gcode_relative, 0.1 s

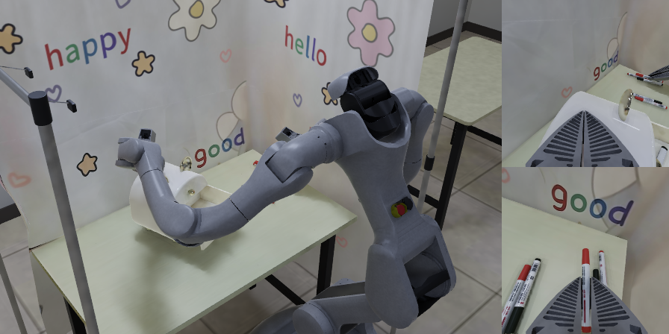R 577 -236 64, 66 12 -74, 33 -93 15, 13. L 621 242 251, 52 -55 -66, -73 -69 0, 0. Camera -794 1015 1332, 63 -53 -56, -64 -77 0

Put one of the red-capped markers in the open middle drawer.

T1 G91 G1 X0.0 Y0.6 Z0.8 A0.0 B-0.2 C0.0 S0.0
